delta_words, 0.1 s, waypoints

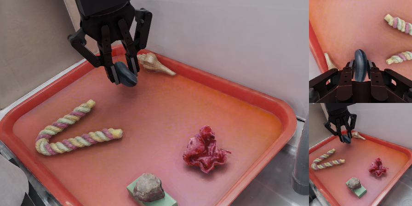R -121 310 482, -2 100 -6, -89 -5 -44, 24. Camera 362, -14 62 77, 98 21 0

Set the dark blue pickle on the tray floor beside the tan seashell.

R left 4 down 18 near 2 tipnear 1 ccw 7 tipleft 1 close 24
